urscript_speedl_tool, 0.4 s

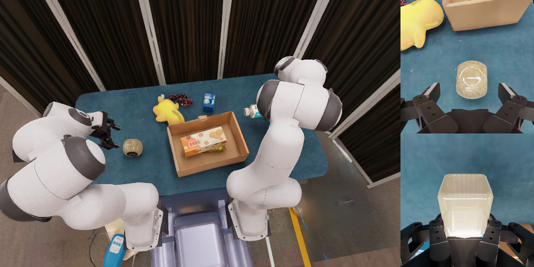R 365 1019 686, -42 91 -4, 15 2 -99, 49. L -407 976 495, 49 87 9, 12 4 -99, 85. Camera 1155, -1 88 47, 100 1 0

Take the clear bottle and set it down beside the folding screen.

speedl(in_tool([0.035, 0.001, 0.082, -0.01, 0.01, 0.00]), a=5) # right
rq_move(227) # right
speedl(in_tool([-0.024, 0.003, 0.065, -0.01, 0.01, 0.01]), a=5) # left
rq_move(0) # left
